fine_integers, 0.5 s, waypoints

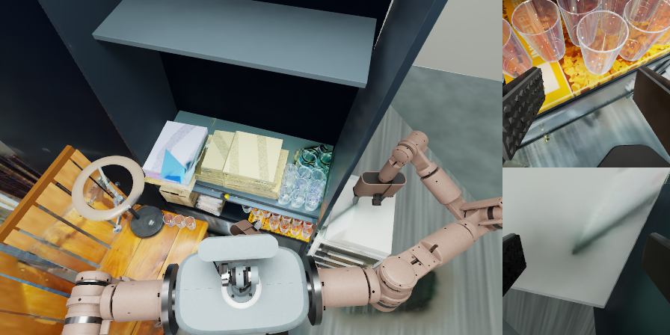R 346 -493 393, -1 2 -100, 6 100 2, 82. L 366 -98 107, 48 -50 -72, -72 -69 0, 64. Camera -127 -18 1483, 51 -3 -86, -6 -100 0
34644,-49288,39296,-978,-31320,-269,8172,36588,-9757,10715,24519,-10488,9923,6417

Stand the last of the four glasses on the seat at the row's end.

34654,-49306,39298,-993,-31315,-272,8172,36390,-11207,11259,24096,-10899,9967,6468
